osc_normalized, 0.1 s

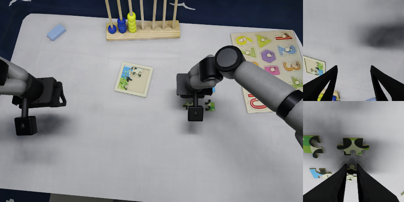R 455 -84 14, 6 -3 -100, 1 100 -3, 18. L 381 311 124, -1 -17 -98, 0 98 -17, 60. Camera 163 34 777, 33 1 -94, 1 -100 -1

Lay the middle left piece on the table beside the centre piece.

[-0.001, 0.016, 0.025, 0.005, 0.005, -0.020, 0.59, 0.000, 0.000, 0.000, 0.000, 0.000, 0.000, -0.33]
